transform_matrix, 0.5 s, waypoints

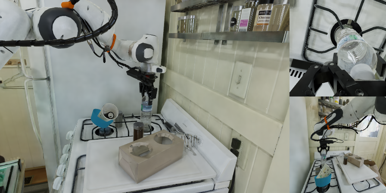R 693 270 163, 0 0 -100, -8 100 0, 60. Camera 253 -545 510, 44 84 -32, 89 -45 5
matrix: -0.996 -0.084 -0.003 0.693 -0.084 0.996 0.000 0.270 0.003 0.001 -1.000 0.163; gripper: 0.060

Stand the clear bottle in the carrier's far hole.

matrix: -0.996 -0.087 -0.003 0.690 -0.087 0.996 0.001 0.262 0.003 0.001 -1.000 0.228; gripper: 0.021
